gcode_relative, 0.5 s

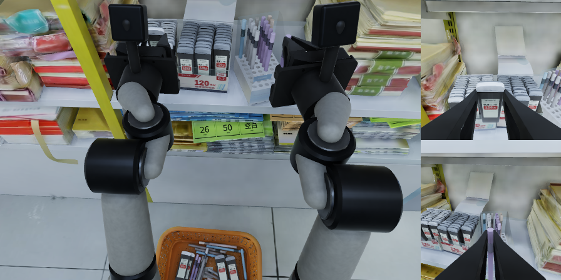R 637 -126 804, 98 21 -4, 21 -98 1, 7. L 675 86 775, 100 -3 -3, -3 -100 1, 32. Base. Camera 275 -25 1078, 56 3 -83, 5 -100 0

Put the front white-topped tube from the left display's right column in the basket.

T1 G91 G1 X-9.2 Y11.1 Z-48.5 A-1.0 B6.1 C-4.3 S2.0
T2 G91 G1 X-33.3 Y10.5 Z-42.8 A0.9 B5.5 C-2.8 S26.0
M100 (base) 0.0 0.0 -0.1
